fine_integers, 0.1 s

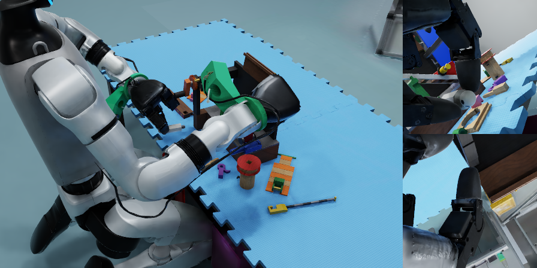R 378 -149 189, 36 57 -74, 85 12 51, 26, tips 6 69 126, 3 104 119, -42 46 51. L 239 29 60, 39 -33 -86, 28 93 -23, 16, tips -4 -78 126, -5 -102 122, -46 -48 60. Camera -94 -681 655, 41 67 -62, 85 -53 0
37805,-14932,18932,-17273,-23053,-11121,2589,612,6882,12556,309,10369,11855,-4220,4593,5096,23939,2913,5951,3040,26490,-4086,1628,-391,-7816,12612,-530,-10164,12221,-4614,-4784,5998

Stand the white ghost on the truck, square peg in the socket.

37364,-13937,20433,-16191,-24494,-11424,3318,627,6953,12539,313,10354,11850,-4221,4594,5087,24491,763,10143,2315,25708,-6525,0,-400,-7769,12626,-541,-10204,12234,-4614,-4784,5996
